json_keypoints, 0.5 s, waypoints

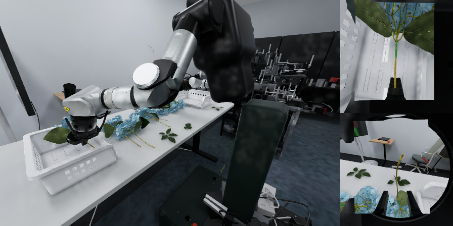R 527 -318 184, 94 6 -34, 13 -98 17, 39. L 329 557 107, 47 4 -88, 9 -100 0, 1. Camera -301 685 451, 62 -70 -37, -75 -66 0
{"right": {"points": [414.5, -325.4, 225.1, 523.3, -289.2, 179.1, 530.7, -347.0, 189.2]}, "left": {"points": [272.9, 551.7, 212.3, 330.3, 546.8, 106.5, 328.4, 567.3, 106.5]}}

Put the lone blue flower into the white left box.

{"right": {"points": [455.9, -322.0, 214.2, 565.0, -287.6, 168.9, 572.1, -340.5, 178.3]}, "left": {"points": [273.5, 550.1, 154.6, 330.1, 544.9, 48.4, 328.1, 564.8, 48.3]}}
